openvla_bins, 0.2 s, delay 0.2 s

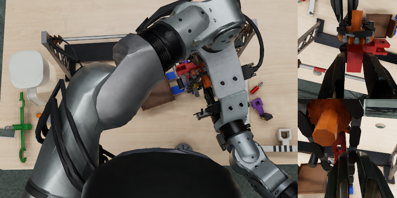R 123 -38 689, -33 -84 43, 94 -30 13, 9. L 98 -75 613, 1 18 98, -94 33 -5, 20. Camera 821, 0 -18 -98

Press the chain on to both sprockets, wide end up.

127 127 128 128 128 128 0 128 128 128 128 128 128 0
